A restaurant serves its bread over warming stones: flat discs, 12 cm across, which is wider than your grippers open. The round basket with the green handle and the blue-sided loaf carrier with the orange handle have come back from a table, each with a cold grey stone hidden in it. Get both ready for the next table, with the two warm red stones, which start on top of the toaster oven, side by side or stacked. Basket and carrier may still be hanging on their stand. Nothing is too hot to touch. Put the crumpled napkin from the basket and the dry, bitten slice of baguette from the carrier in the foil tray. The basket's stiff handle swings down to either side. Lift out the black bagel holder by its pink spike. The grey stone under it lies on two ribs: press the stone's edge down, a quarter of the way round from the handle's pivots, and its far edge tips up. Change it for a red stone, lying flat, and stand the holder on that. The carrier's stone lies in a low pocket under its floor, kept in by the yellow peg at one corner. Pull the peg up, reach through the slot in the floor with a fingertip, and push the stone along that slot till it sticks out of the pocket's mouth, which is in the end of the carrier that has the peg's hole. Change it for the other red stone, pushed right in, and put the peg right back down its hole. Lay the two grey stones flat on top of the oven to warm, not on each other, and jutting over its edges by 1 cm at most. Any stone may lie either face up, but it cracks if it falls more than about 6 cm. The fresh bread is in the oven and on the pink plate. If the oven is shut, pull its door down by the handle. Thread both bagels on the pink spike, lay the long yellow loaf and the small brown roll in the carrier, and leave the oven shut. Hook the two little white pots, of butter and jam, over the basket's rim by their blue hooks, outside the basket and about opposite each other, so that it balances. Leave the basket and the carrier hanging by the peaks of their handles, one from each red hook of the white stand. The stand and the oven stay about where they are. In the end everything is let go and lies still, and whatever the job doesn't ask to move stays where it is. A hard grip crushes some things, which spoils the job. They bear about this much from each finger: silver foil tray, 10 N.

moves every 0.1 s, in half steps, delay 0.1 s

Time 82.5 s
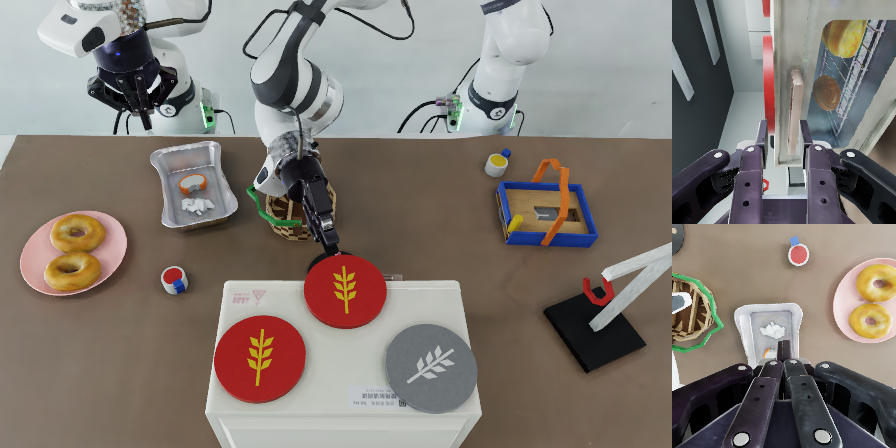C554 R429646401500600500403500476000e402585517 L502676365535504406498600503028e547611502

R498500504 L482488490
R498500504 L492500494
R498500504 L496508496
R498500504 L498512498
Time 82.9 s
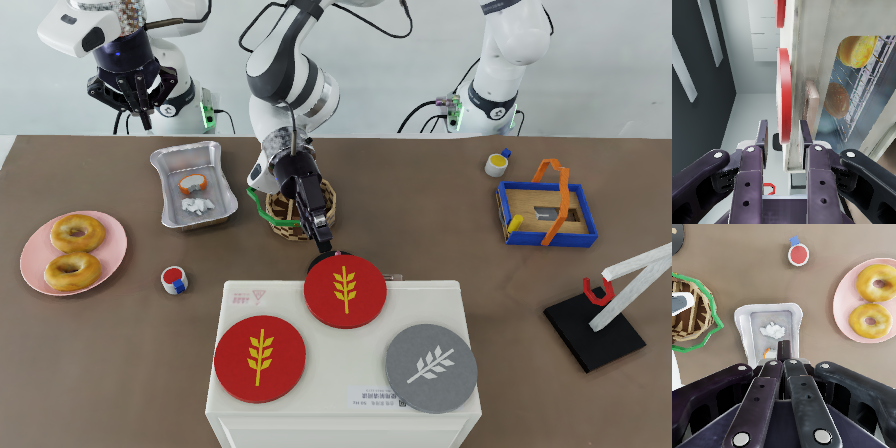C554 R429646401500600500403500476000e402585517 L500674364534503406498600503028e547611502

R498500504 L498510500
R500500504 L498506502
R500500504 L500502502
R500500504
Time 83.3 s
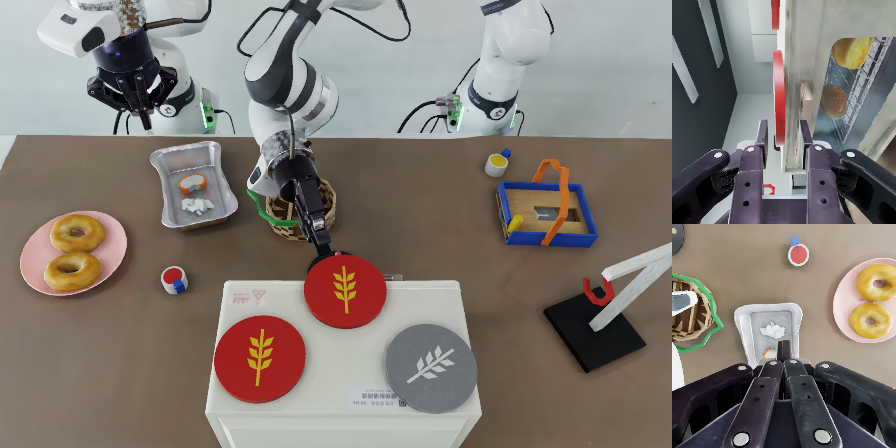C554 R429646401500600500403500476000e402585517 L499675364534503406499600503028e546612501

R500500504 L504498502
R500500504 L504498502
R500502504 L504500502
R500504504 L504500502
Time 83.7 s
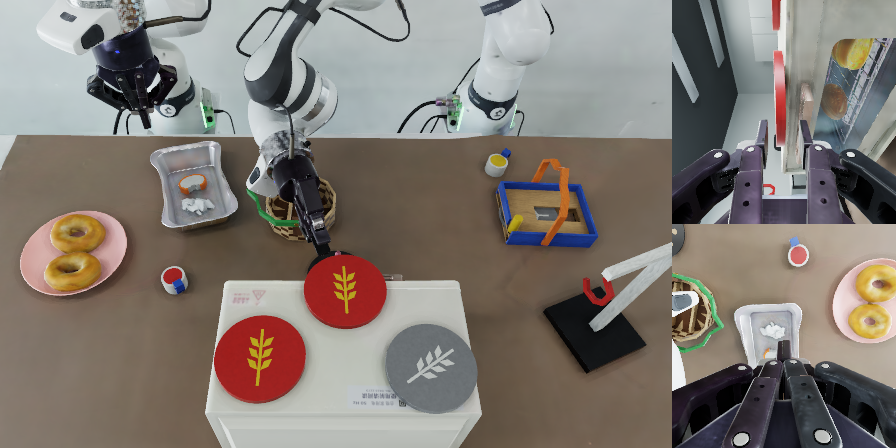C554 R429646401500600499403500476000e402585518 L499675364534502406499600502028e546612501

R500504504
R500504502
hold
hold
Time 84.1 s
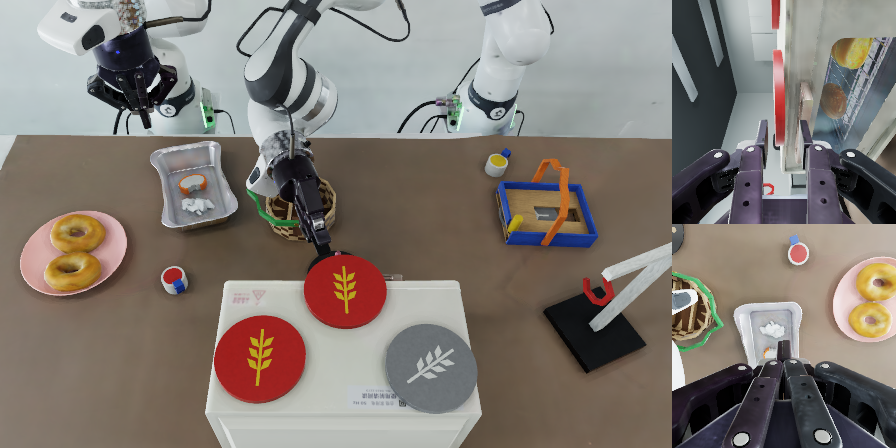C554 R429646402500600500403500476000e402585518 L500675364535503406499600503028e546612501

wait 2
L508498488
L512498472
L517498458
L517498446
L511500446
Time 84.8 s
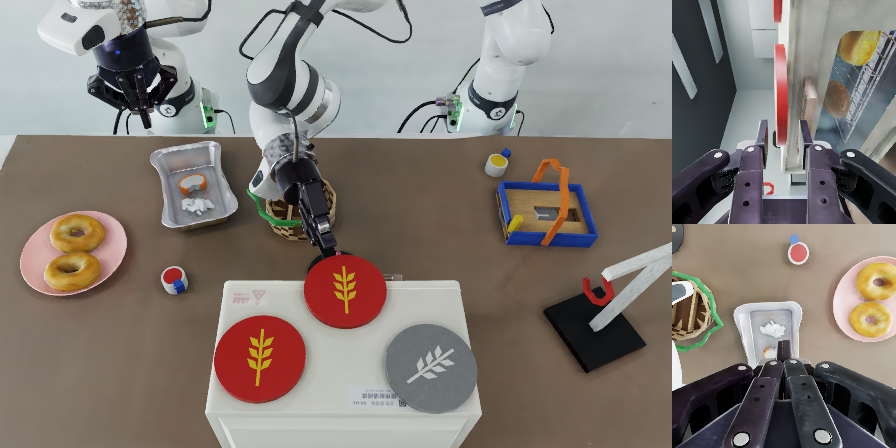C554 R429646402500600500403500476000e402585518 L503675360537503407497600502028e546612500

L505500448
L495502462498506496500
L486502476498506494500
L480504484498508492500
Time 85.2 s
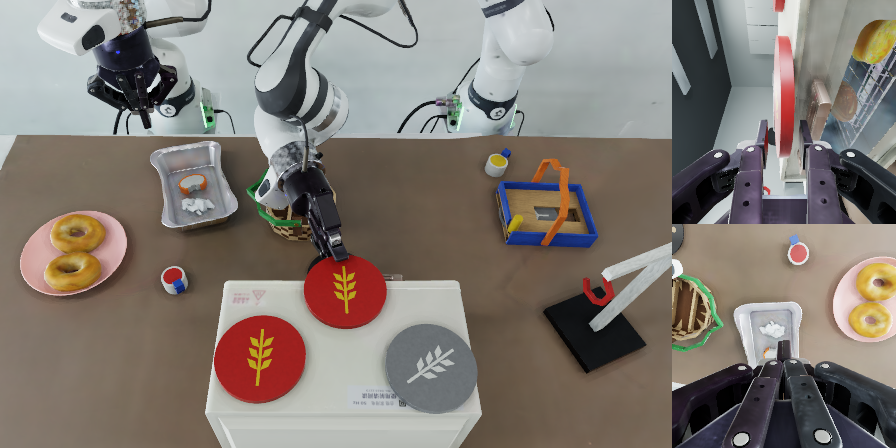C554 R429646402500600499403500476000e402585518 L506674355538505408495600503028e547612497

L478506488498508492500
L478506488498508492500
L480504488498508492500
L482500490498506494472
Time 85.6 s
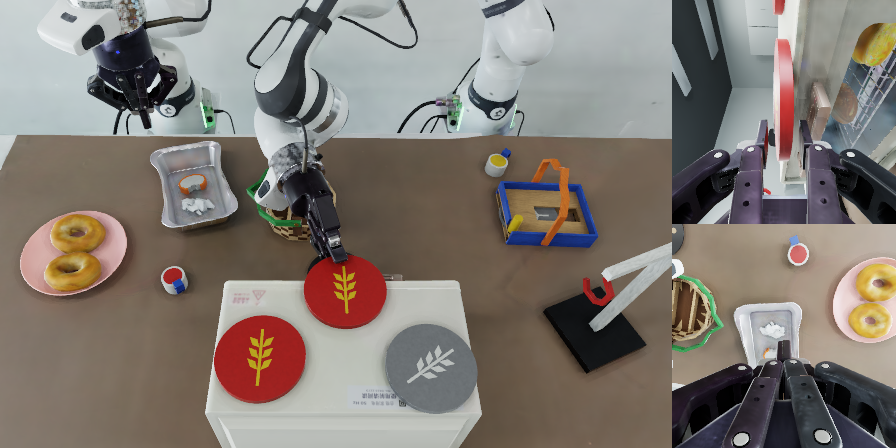C554 R429646401500600499403500476000e402585518 L505674355537504407496600503028e547613497

L490500492498504496472
L494492492500502498472
L500482494500502498488
L500482494500500498489
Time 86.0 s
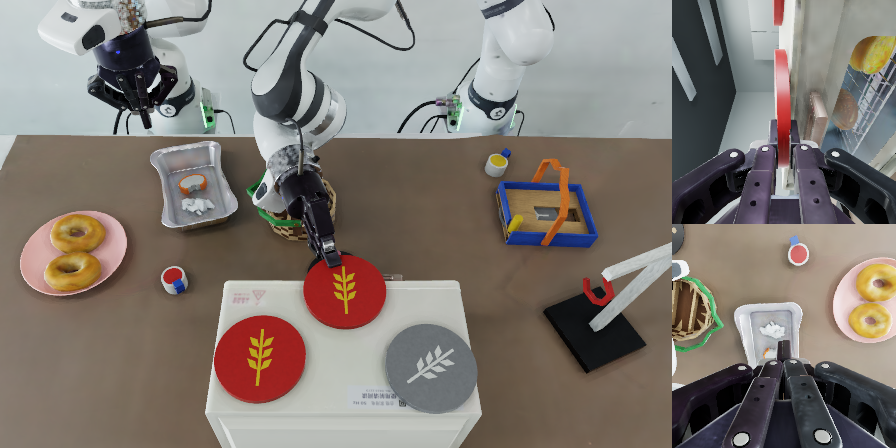C554 R429646402500600499403500476000e402585518 L504674354535503406498600502011e546614497

L502482496500500498489
L502484498500500498489
L504486498
L504486498
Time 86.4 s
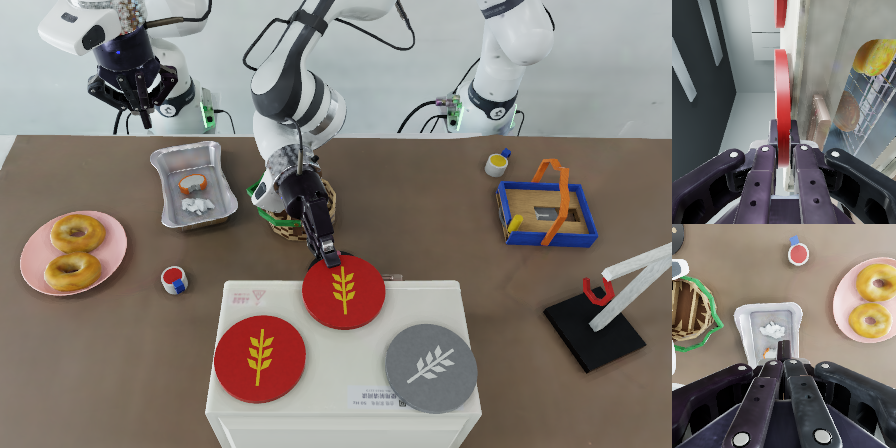C554 R429646402500600499403500476000e402585518 L503674354535503406498600502011e546614496

L504486498
L504488498
L502490500
L502494502
L502496504
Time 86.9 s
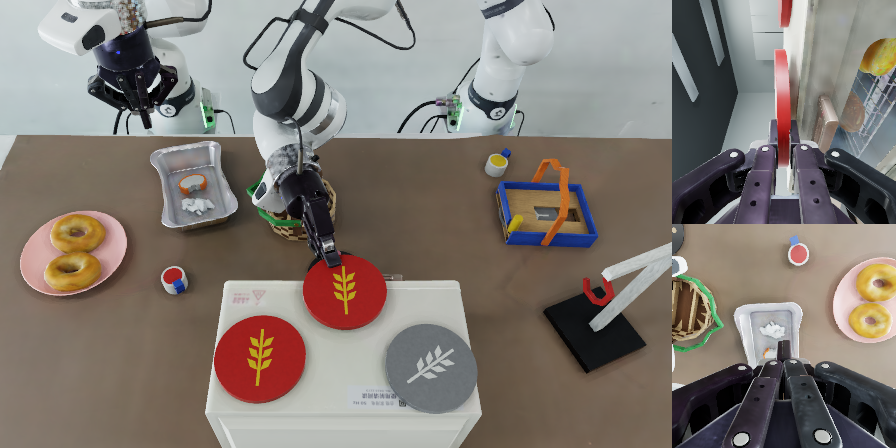C554 R429646402500600499403500476000e402585518 L504672353535502406499600502011e546614496

L502498504
L502498504
L502498504
L502500504
L502502504
L502502504
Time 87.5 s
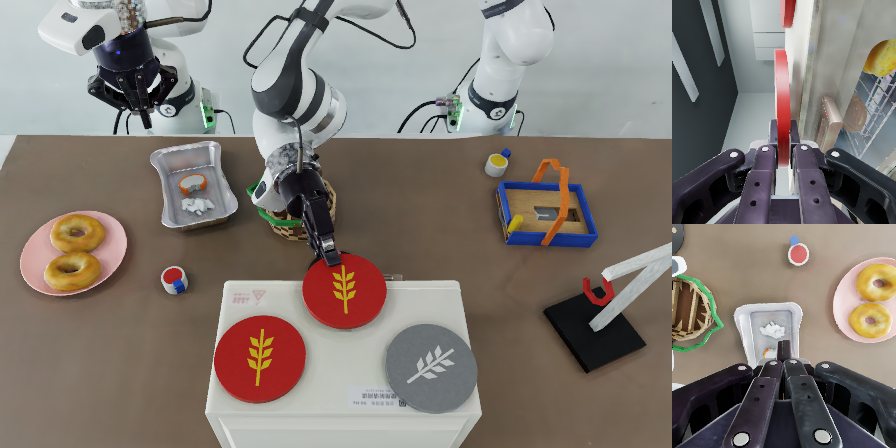C554 R429646402500600499403500476000e402585518 L503672353535502406499600502011e546614496

L502504504
L502504504
L502506504
L500482510
L498458516
L498430524502498502490
L497412532502496506490
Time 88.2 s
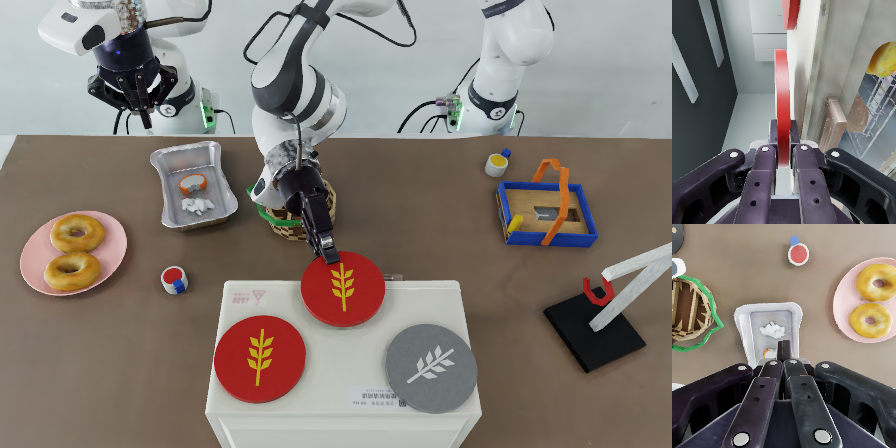C554 R429646402500600499403500476000e402585518 L503670354534503406499600502011e547612497

L505428544506482522490
L511454554511470540490
L515484564519454558490
L511498566521446570490
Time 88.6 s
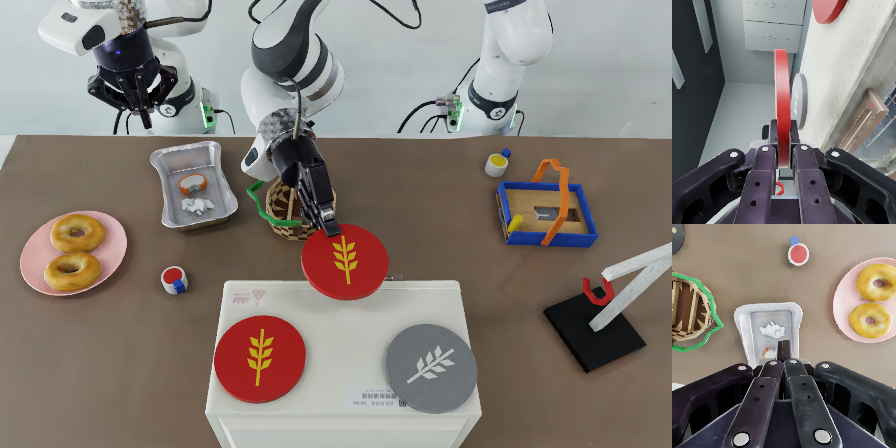C554 R429646402500600499403500476000e402585518 L504659361543514411481598506011e553606498

L505502564521440576490
L503504560521438580490
L503508558519434582490
L501510558519432582490
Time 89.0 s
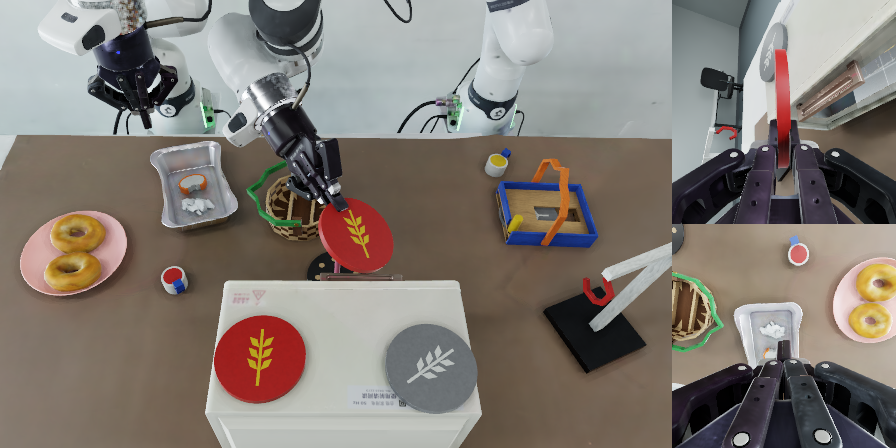C554 R429646402500600499403500476000e402585518 L506659372556544430443582506011e556604497

L499510562517426578490
L497512566517422576490
L493512568515416572490
L491514570515412568490
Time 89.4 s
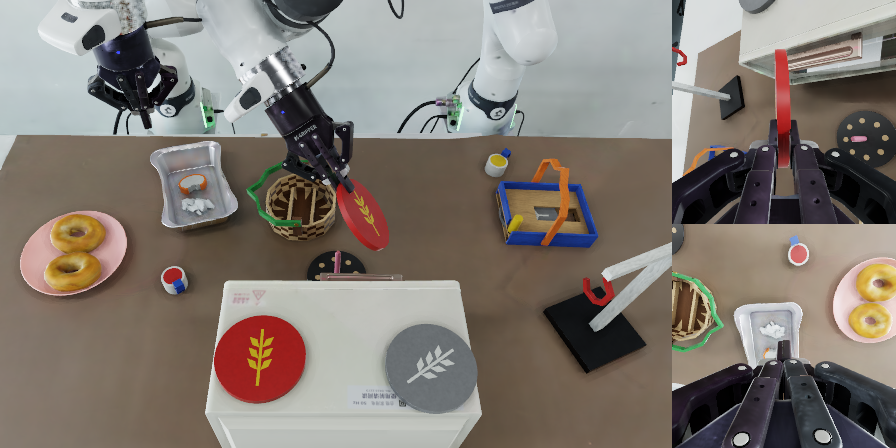C554 R429646402500600499403500476000e402585518 L508659381555569453419557489011e558603494

L489514572515408562490
L487514574517406560490
L485514574517404556490
L485512574519404556490
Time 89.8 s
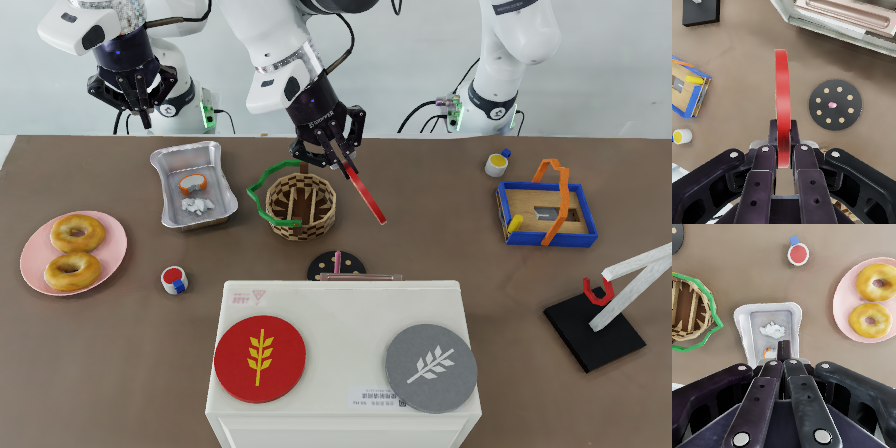C554 R429646401500600499403500476000e402585518 L509660392541590486419529450011e562602490

L487518574521402554490
L489524574523400552490
L493538574527396550490
L493550570529394549490
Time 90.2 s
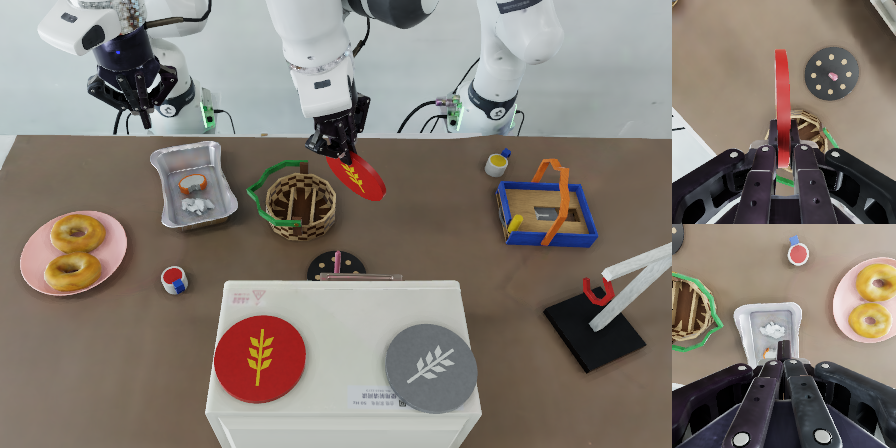C554 R429646402500600499403500476000e402585518 L509661401516598509446517417011e570598489

L493562564531392545490
L493568560535390543490
L491570558539390541490
L491570556541388541490
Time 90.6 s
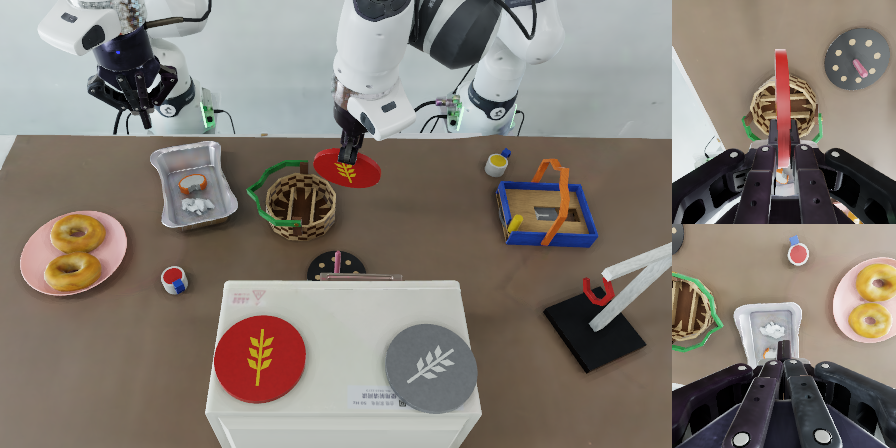C554 R429646402500600499403500476000e402585518 L509668406491597522485521403011e580592492

L491568554545388539490
L495564554547388537490
L497560552553388535490
L499556548555388535490
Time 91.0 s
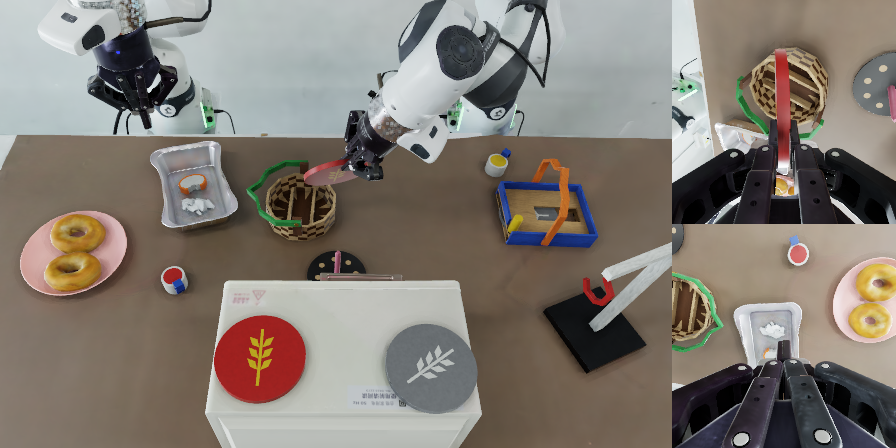C554 R429646402500600499403500476000e402585518 L508681414456586527534544417011e592588496

L501554544559388533490
L503554540559388533490
L505548534558396529490
L508542528554404527490
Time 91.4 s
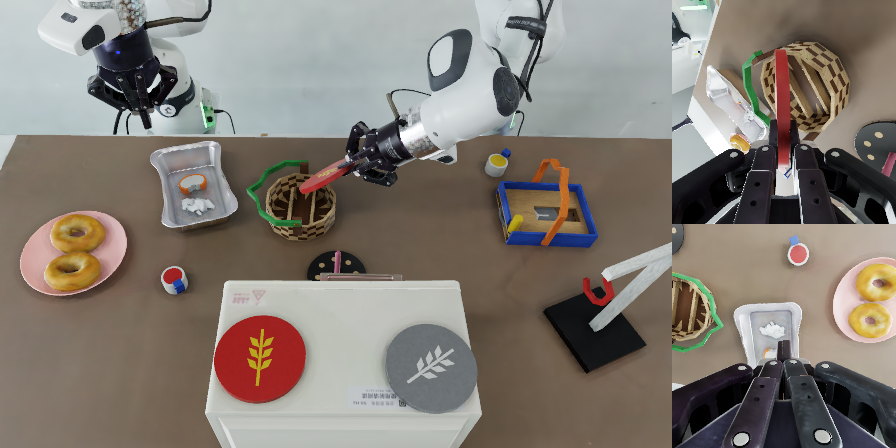C554 R429646402500600499403500476000e402585518 L507691420431570518559569458011e601586499

L508526518544424521490
L506514508534440517490
L502498496524460512490
L500488488516474508490
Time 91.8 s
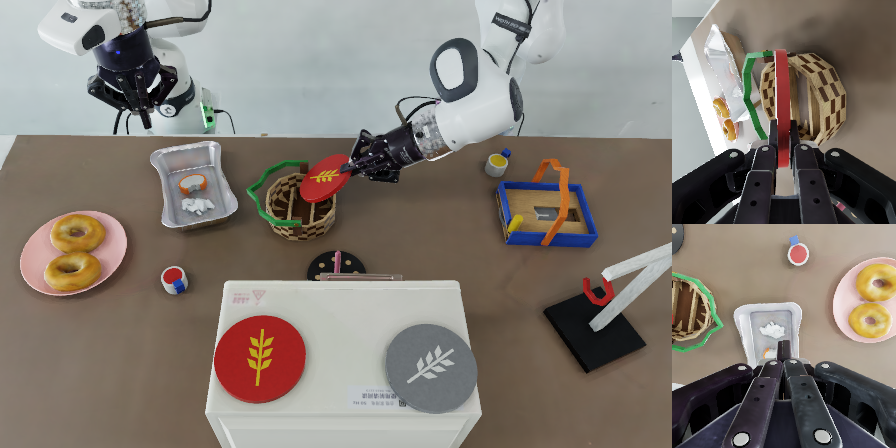C554 R429646402500600499403500476000e402585518 L508697425423563509561578486011e605586501

L498484484510482506490
L498482480508484506490
L498484480506484506490
L498484480506484506490
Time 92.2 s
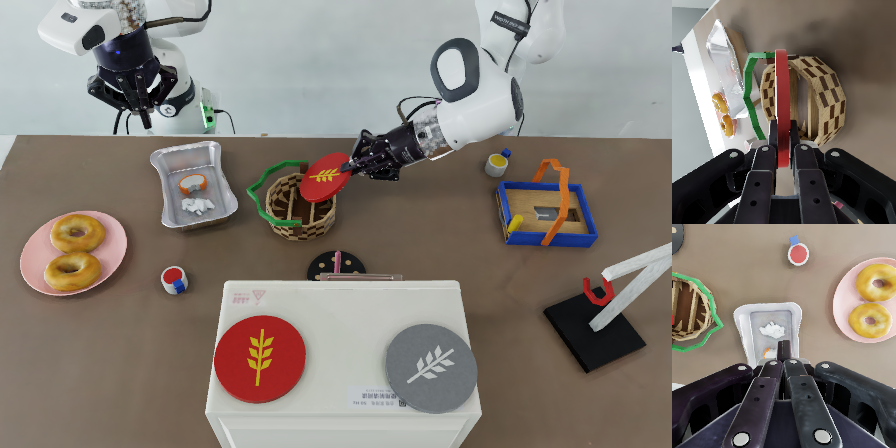C554 R429646402500600499403500476000e402585518 L508697425421561507561579490011e605586501

L500488484504488504490
L500492490504492502490
L500494494
L500498496
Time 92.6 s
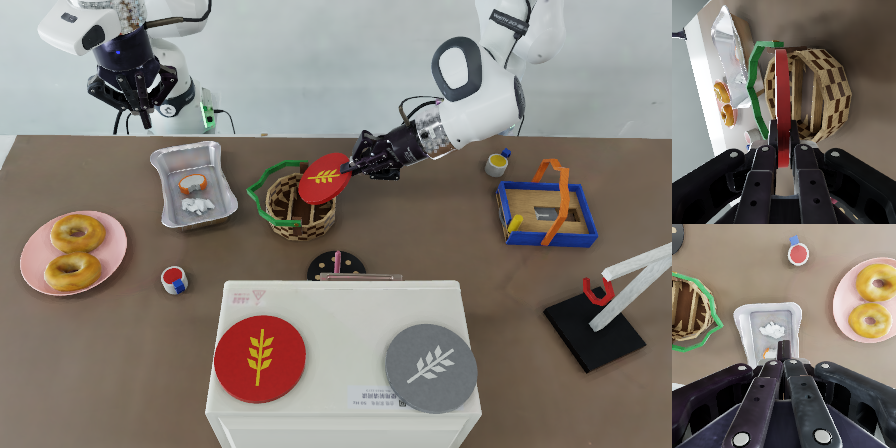C554 R429646402500600499403500476000e402585518 L508695423420560504560580496011e606586502

hold
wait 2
L492514494
L484524488
L474538484500502496490
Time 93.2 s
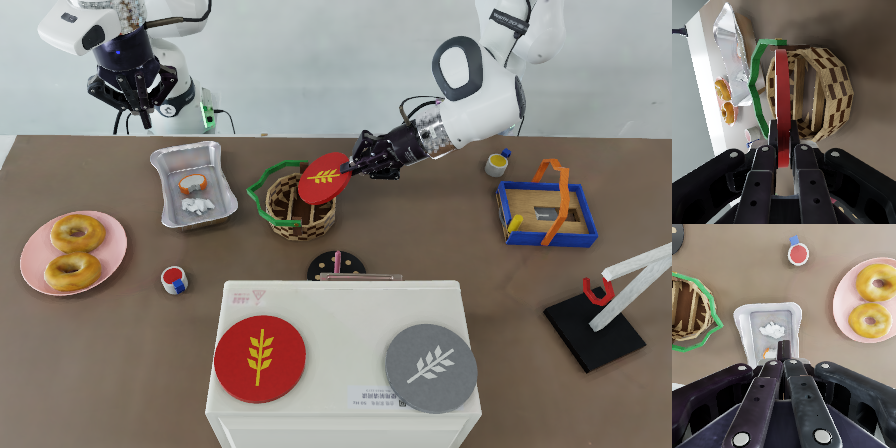C554 R429646402500600499403500476000e402585518 L508695423419559504559581498011e606586502

L466554479498504494490
L456562479498506494490
L448566477498508494490
L446564481498508494490
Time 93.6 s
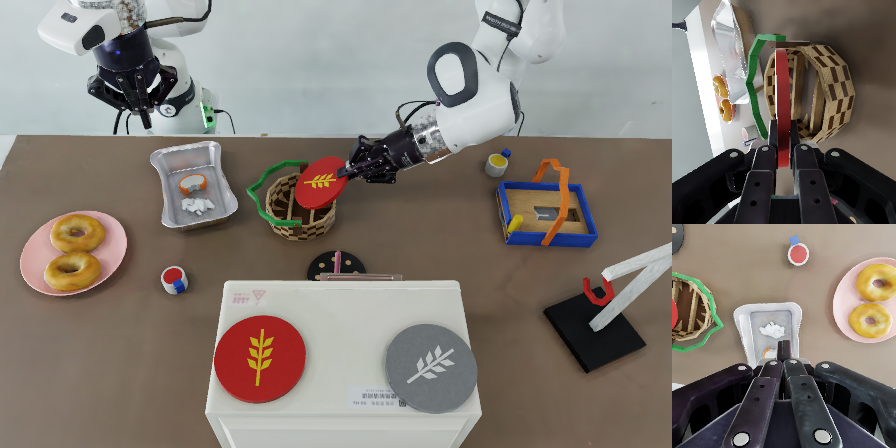C554 R429646402500600499403500476000e402585518 L506698422419559503559581499011e602586500

L444562483496508494490
L448556487496508494490
L450552491496508496490
R522514494498492498540 L458544491496506498490
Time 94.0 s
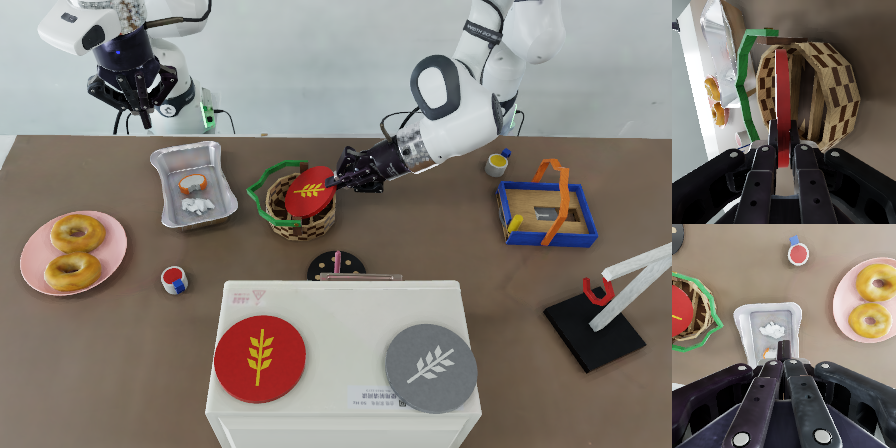C554 R429646402500600499403500476000e402585518 L500704421420560503560580499011e593588497

R544530489494486496540 L462540491496506498490
R588562479490472490540 L472532494496506498490
R622588472486462488532 L478526494496508498490
R647606468484454486519 L482522494496508498490
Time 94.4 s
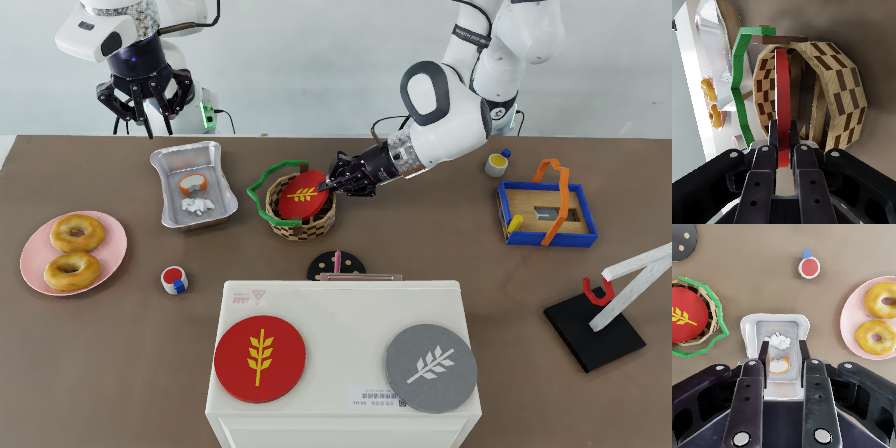C554 R436650399503600494406501467031e402585518 L497707421420560503560580499011e588589496

R657614467484450484508 L484520494496506498490
R659616465484450484500 L484520494496506498515
R659616463484448484500 L484520494496506498515
R659614461484448484500 L486520494498506498515
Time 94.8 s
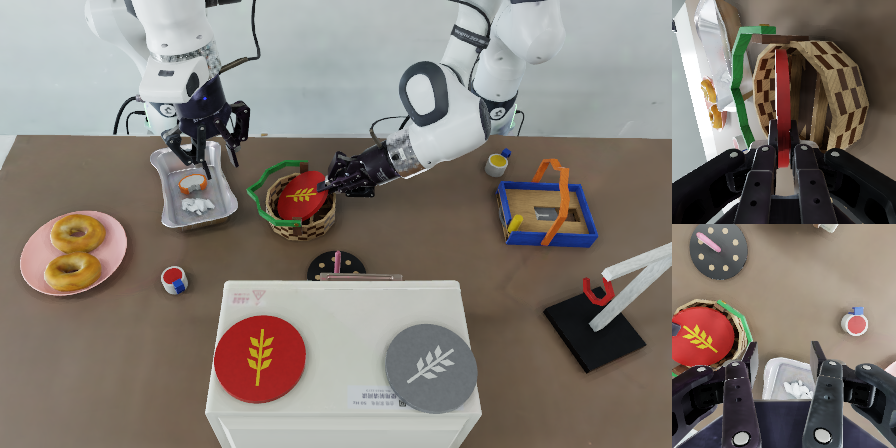C554 R462669393515598485420503441045e405585510 L496707420420560504560580498019e587589495

R663614459484448484500 L490520496498504498507
R663614459484448484500 L510504496
R665614459484448484500 L530484497
R655606461486452486500 L548462499
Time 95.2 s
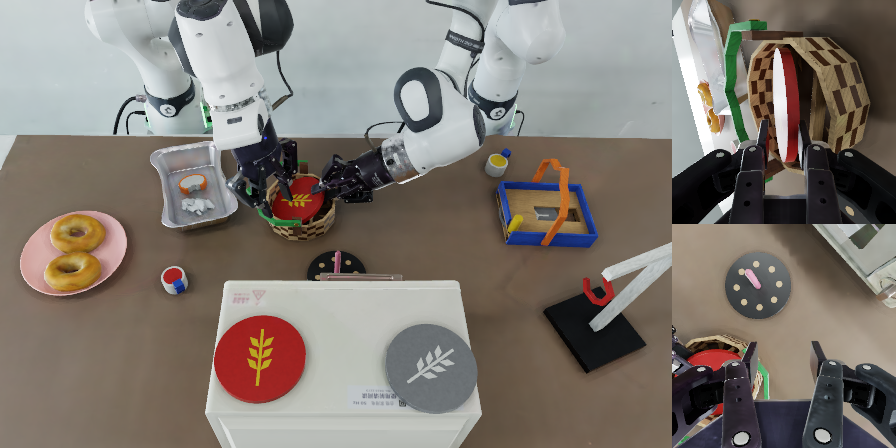C554 R482683388526595481436502423045e409586499 L495709420421561504561579496026e585590494

R647594460488456486500 L564448501
R621568464492466488500 L574434503496506502500
R597550468494474490500 L582426509494510502500
R564526477498486494500 L600416506474528502500
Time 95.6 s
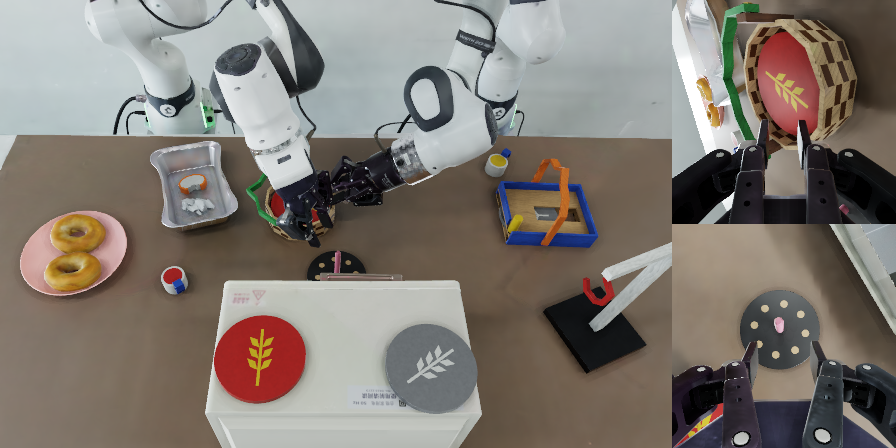C554 R499697384536591481454499411045e416590485 L501706415422563503562578492026e588589495

R544510485500492496500 L614408500456544501500
R532500493 L628398488434562501500
R528498496 L636394482420574501500
R526500500 L638392478412580501500
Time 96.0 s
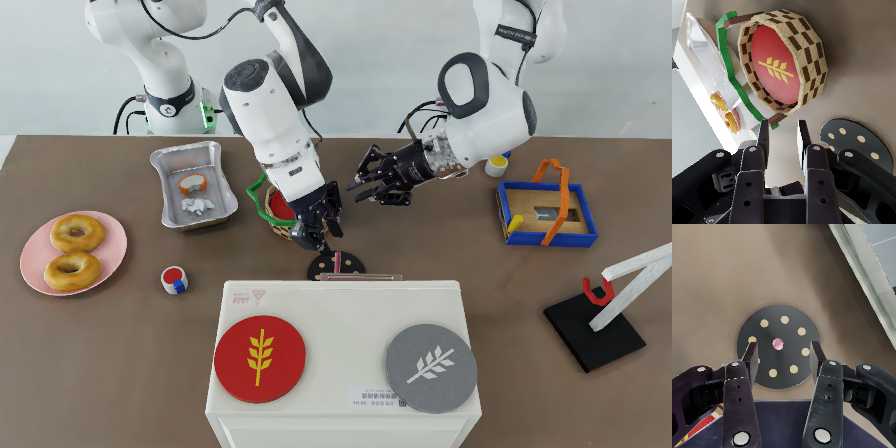C554 R503699382538591481457499410045e418592481 L515695410425566506558570459026e600587498

R524502500 L634392472408582500500
R520504500 L620400474414576501500
R514506498 L608410476422570499500
R506506496 L582432485440554499500
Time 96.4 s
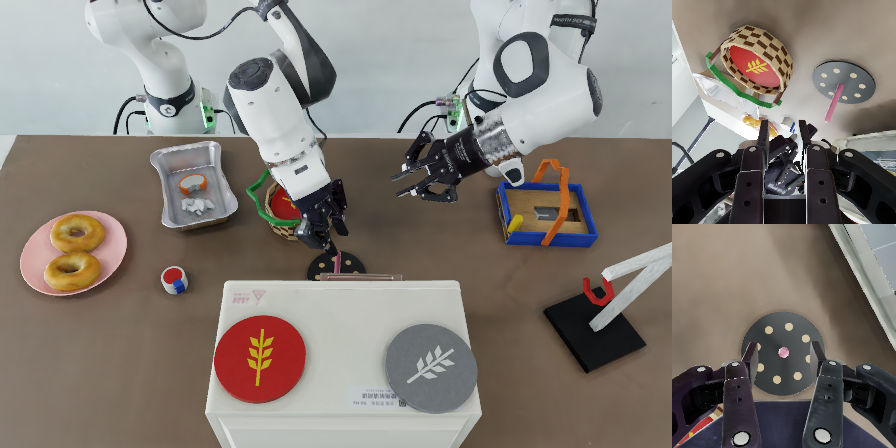C554 R506699382539590482458499409045e418593480 L535680402428569504528535410026e613586503

R500504496 L564448493456540497500
R496500498 L540468505474524498500
R496498500 L526480512486514498500
R496496502 L520486518494506498500
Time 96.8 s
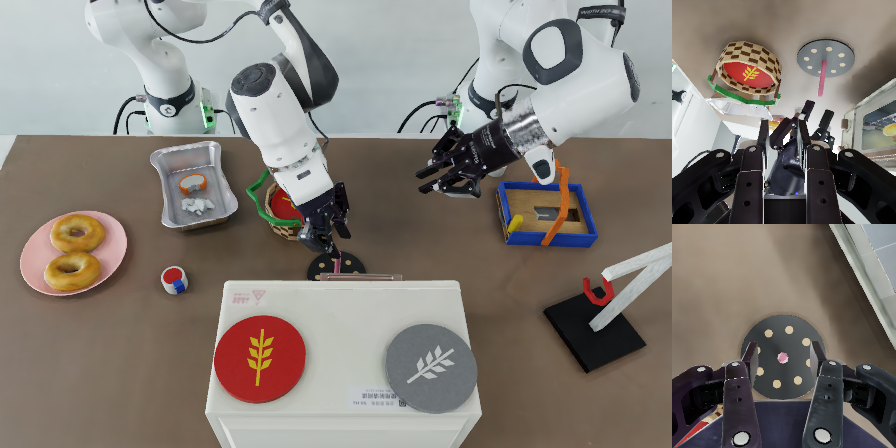C554 R506700381539590482459500409045e419593479 L541675399429570503514518403026e616586505

R498496504 L520488518
R498498504 L518488518
R498498504 L518488518
R496498504 L516486518
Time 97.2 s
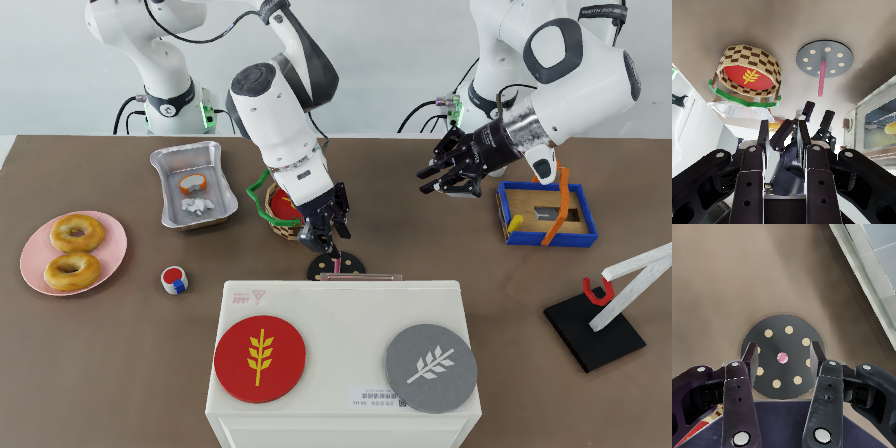C554 R507700381539591482459500409045e419593479 L541675399429571503512516402026e617586505

R496498504 L512488518
R496498504 L506494516
R496498504 L502498514
R496498504 L498502508
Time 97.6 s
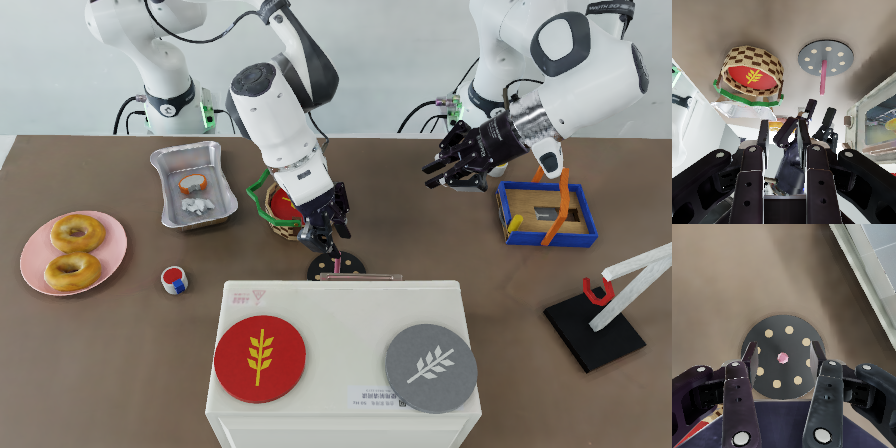C554 R507700381539591482459500409045e419593479 L544673401429570503511516402026e620586507

R496498504 L498504500
R496498504 L498506494
R496498504 L498506492
R496498504 L500504492
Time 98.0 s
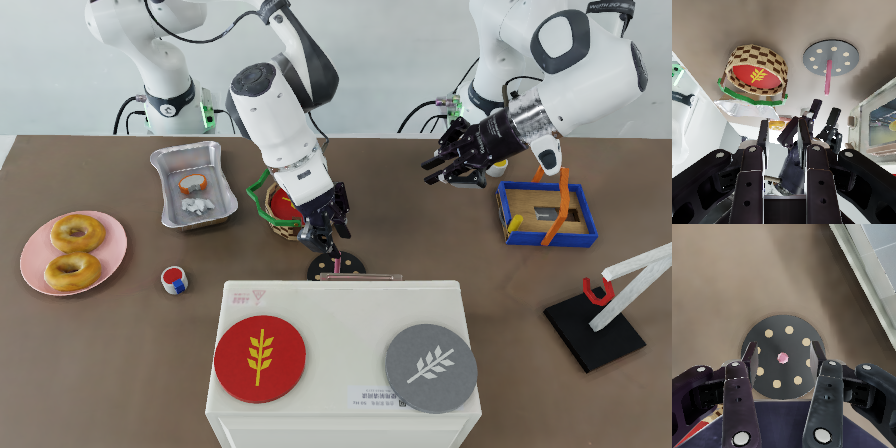C554 R507700381539590482459500409045e419593479 L543673402429570504511517402026e621586508

R496498504 L500504492
R496500504 L500506492
R496500504 L500506494
R496502502 L500506494
L500506496
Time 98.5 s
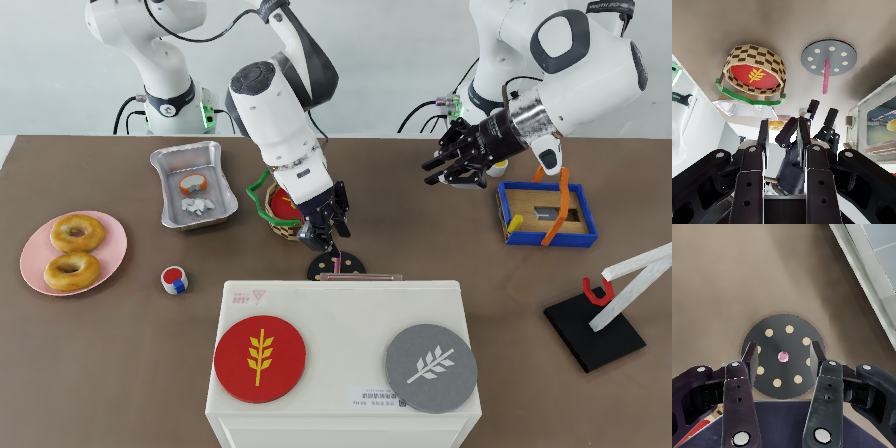C554 R506699382539591482459500409045e419593479 L543673402429570503512516402026e621586508

L500504496
L498504496
L498504496
L498502496
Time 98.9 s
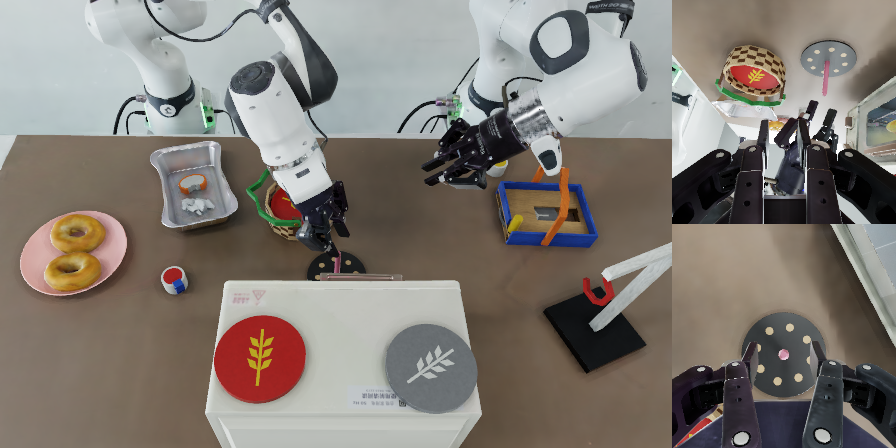C554 R506700382538591482459500409045e419593479 L543673402429570503512516402026e620586508

L498500496
L498498496
L498496496
L500496496
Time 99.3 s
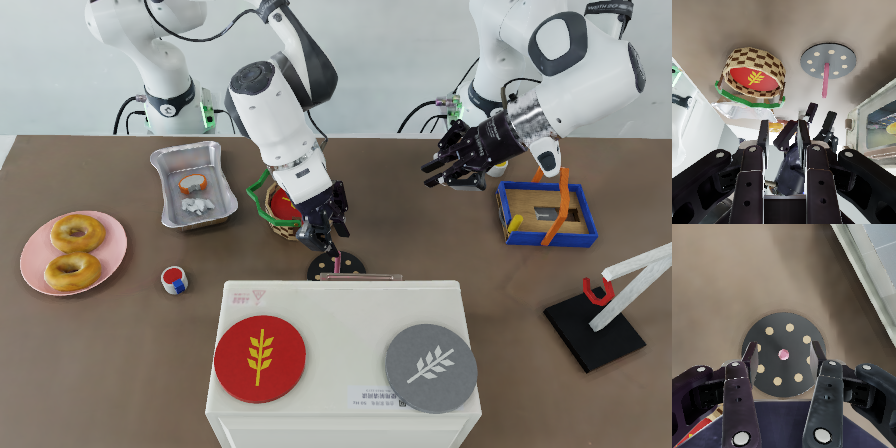C554 R506700382538591483459500409045e419593479 L543674401429571503512516402026e620586508

R502514498 L500496496
R502530498 L500496496
R502546498
R506560496
R510564492
R514562490
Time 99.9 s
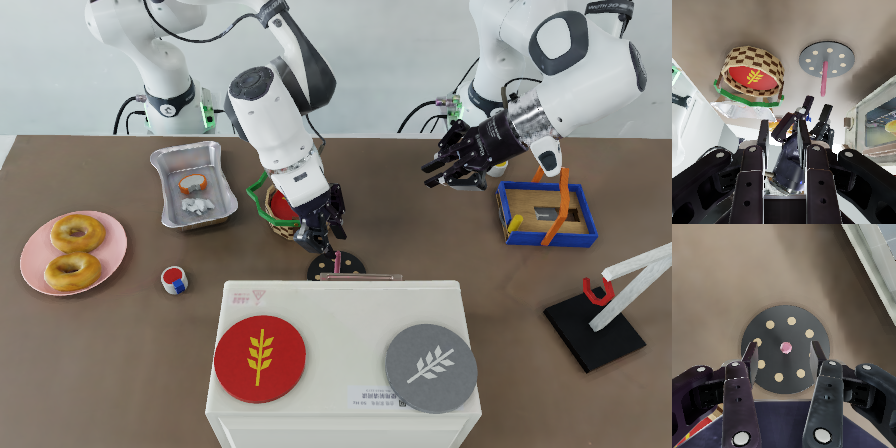C554 R504705383538591483458500409045e419594478 L543674401429571503512516402026e620586507

R516546488
R518530490
R518516490
R518510490
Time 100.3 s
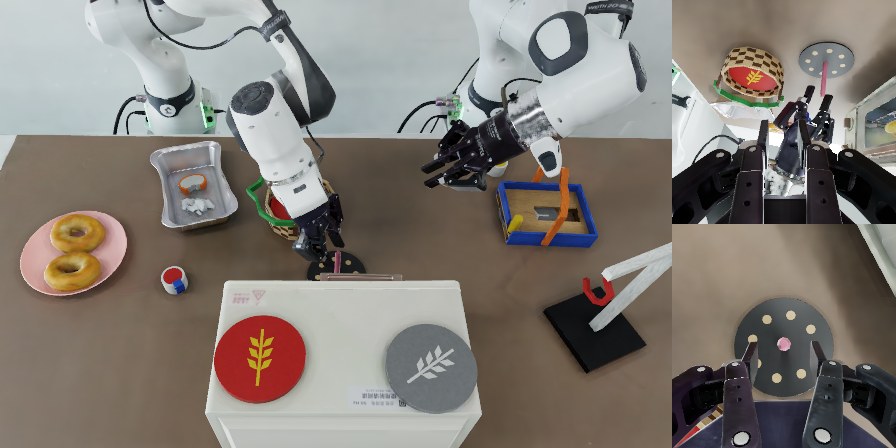C554 R504710383537591483458500409045e420595476 L543674401430571503512516402026e620586507

R518508492496500496460
R518510492498500496460
R516510494498498498460
R512508494500498498471
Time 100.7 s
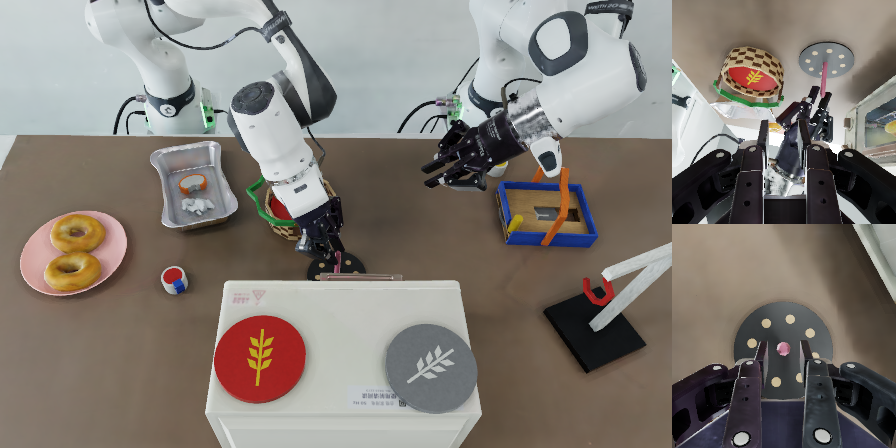C554 R505710382538591482458499409021e420595476 L543674401430571503512516402026e620586507

R508504494500500498486
R506504494500500500489
R506478494500500500489
R504454494500500500489
R502418500500498500490
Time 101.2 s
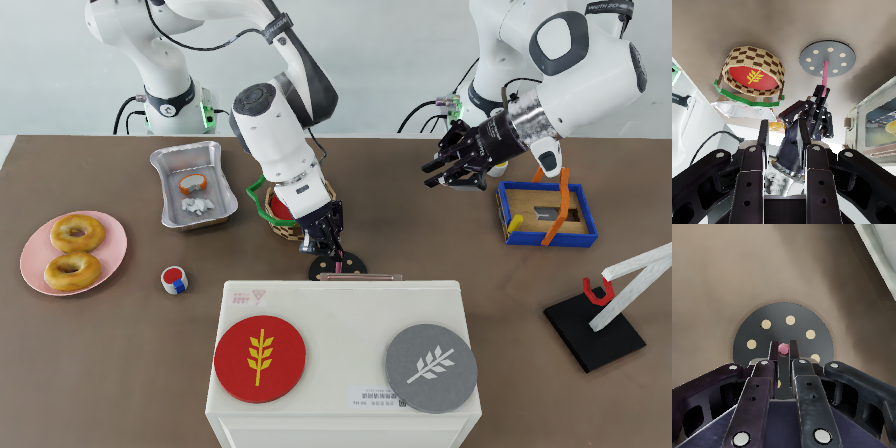C554 R506710382539590481458499409010e421595476 L543674401429571503512516402026e620586507

R496390510502496500490
R477362544502488502490
R459346571502480502490
R436362609502472502490
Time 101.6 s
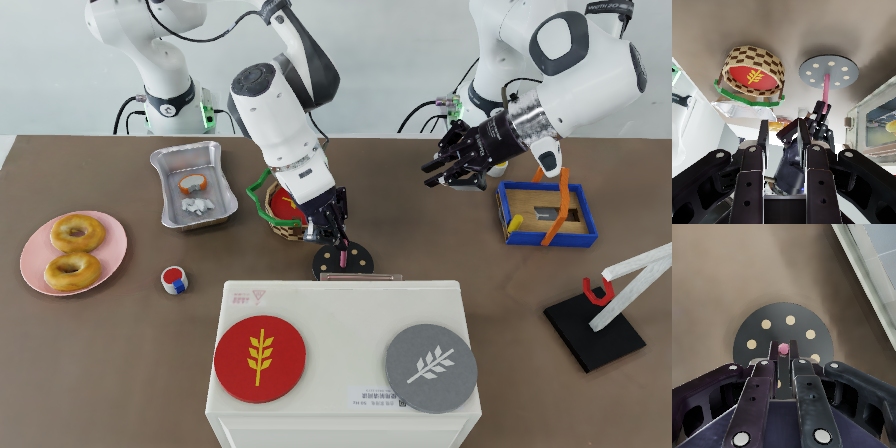C554 R508697383541590483462499407010e418593481 L543673401429571503512516402026e620586507

R416388639502466502490
R399440664500466504490
R389480678500466504490
R395510662498472506490
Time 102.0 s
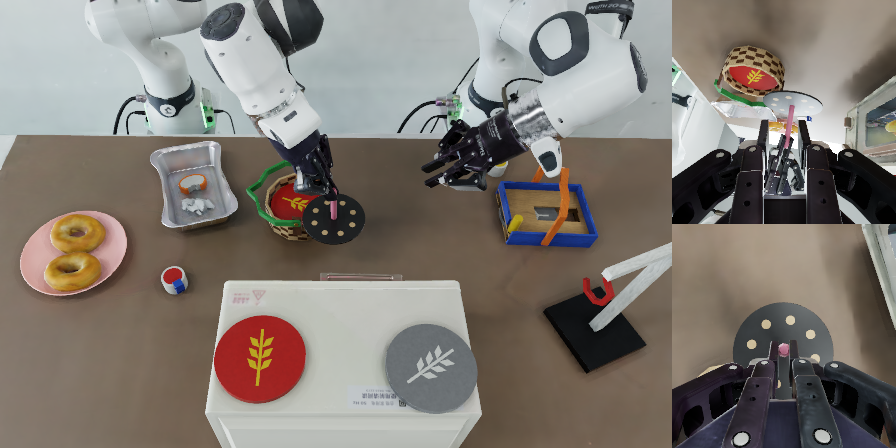C554 R501682399545589491480501402010e411586499 L543674401429571503512516402026e620586507

R406522640498478504490
R430526601498486504490
R451528569500492502490
R467516539
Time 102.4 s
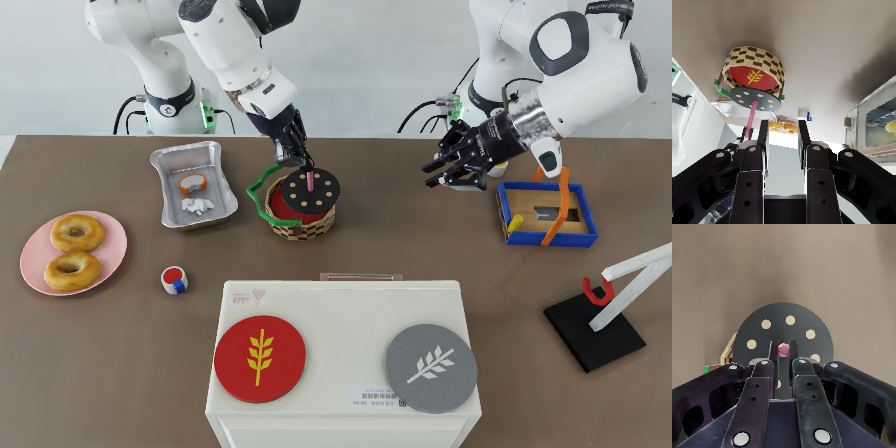C554 R490686418543590496492500400010e405585515 L543674401429571503512516402026e620586507

R478506522
R484496512
R486490510
R488490510
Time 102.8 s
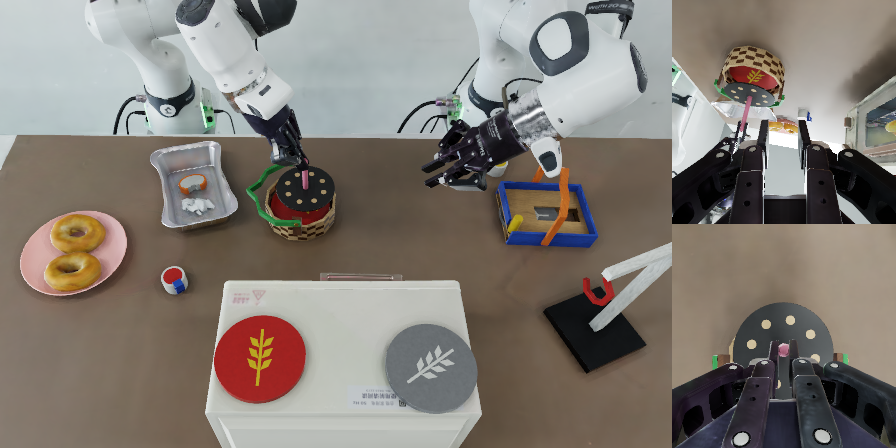C554 R489688420543590497493500400010e405585516 L543674401429571503512516402026e620586507

R488490510
R488490510
R490492510
R494494508
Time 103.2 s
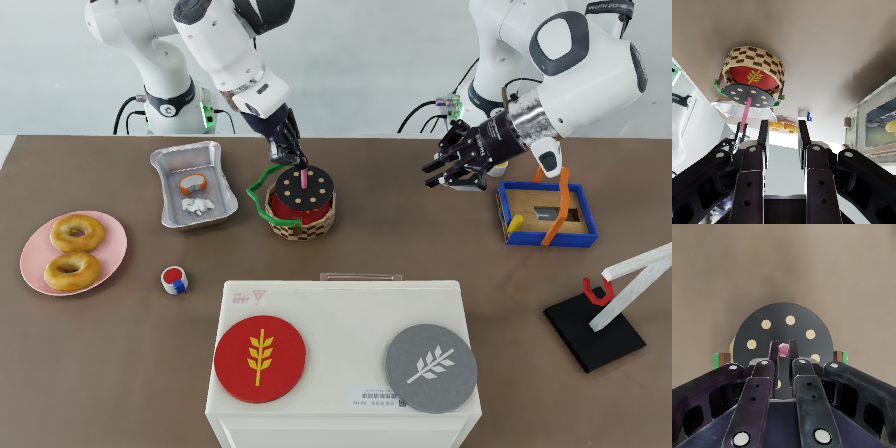C554 R488687420544590497492500400010e404585518 L543674401429571503512516402026e620586507

R496496506
hold
hold
R502502498
